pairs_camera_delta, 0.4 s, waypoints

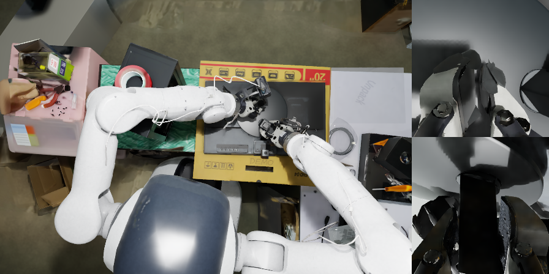R 229 -36 982, -31 -37 88, -53 83 16, 31. L 208 -113 1003, 78 -5 62, 29 91 -31, 0. Camera 1182, -2 -6 -100

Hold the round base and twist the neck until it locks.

R: position x=-7 y=+4 z=-1 rotation rx=+0.6 ry=+0.8 rz=+15.9 grip=-31 | L: position x=-3 y=+2 z=+5 rotation rx=+0.6 ry=-0.9 rz=+0.2
